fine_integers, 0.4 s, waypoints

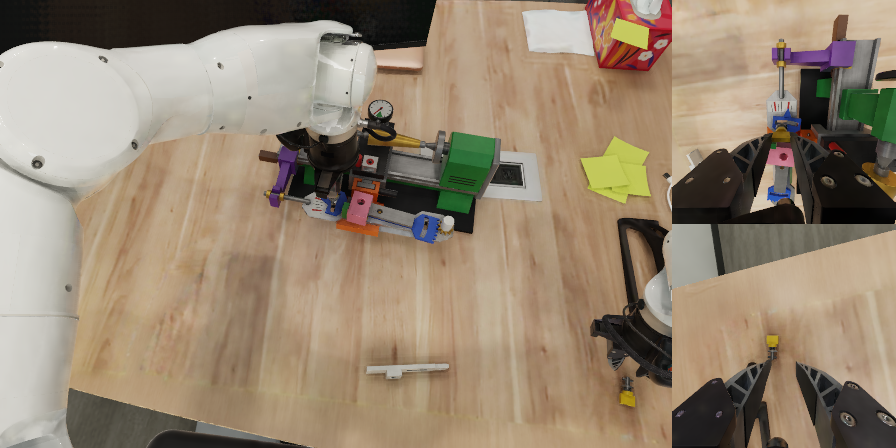R 284 -441 73, -23 -15 -96, 15 97 -19, 30. L 496 40 146, -1 -2 -100, 100 -9 0, 22. Camera 81 -15 802, 47 6 -88, 13 -99 0
28374,-44118,7324,-2490,-29025,2497,3010,49599,3982,14608,23164,21097,-242,2174

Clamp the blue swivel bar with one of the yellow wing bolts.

27508,-45258,6707,-2273,-29140,2639,3028,49611,3968,14593,23170,21079,-230,1716
